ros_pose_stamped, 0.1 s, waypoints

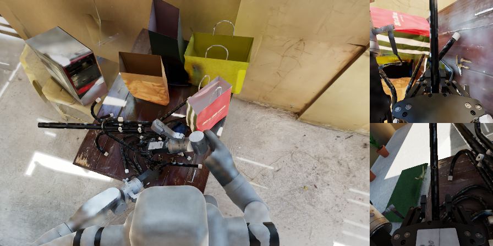R 350 147 162, 3 95 -30, 89 -16 -42, 30. L 297 51 98, 63 -72 -29, -44 -2 -90, 14. Camera 22 -20 1284, 36 -2 -93, -3 -100 1
right_pose: {position: {x: 0.3504, y: 0.1475, z: 0.1622}, orientation: {x: -0.691, y: -0.417, z: -0.322, w: 0.495}}
right_gripper: {position: 0.0298}
left_pose: {position: {x: 0.2974, y: 0.0510, z: 0.0983}, orientation: {x: -0.410, y: 0.692, z: -0.585, w: 0.107}}
left_gripper: {position: 0.0136}

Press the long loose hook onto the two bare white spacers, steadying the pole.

right_pose: {position: {x: 0.3504, y: 0.1689, z: 0.1555}, orientation: {x: -0.691, y: -0.417, z: -0.322, w: 0.495}}
right_gripper: {position: 0.0195}
left_pose: {position: {x: 0.2972, y: 0.0508, z: 0.0984}, orientation: {x: -0.410, y: 0.693, z: -0.584, w: 0.106}}
left_gripper: {position: 0.0000}
